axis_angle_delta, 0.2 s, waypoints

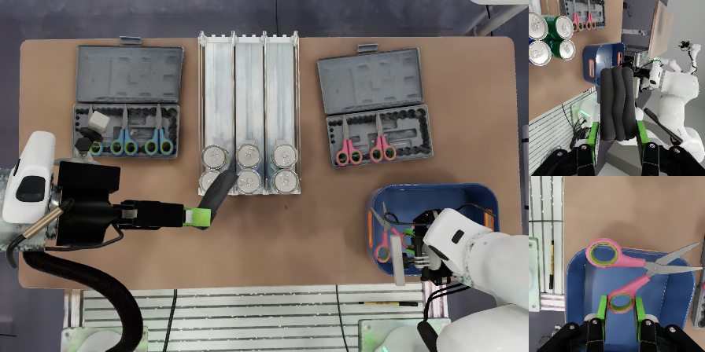R 339 -318 143, 1 11 -99, 99 10 2, 34. L 407 82 373, -9 -87 -48, 7 -49 87, 43. Camera 442 1 856, 5 -3 -100, -1 -100 3

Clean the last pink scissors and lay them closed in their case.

right position: 0.8 6.0 1.3; rotation: 0.71 -0.07 0.70 9.9; gripper: 0.0
left position: 0.0 0.0 0.0; gripper: 0.2
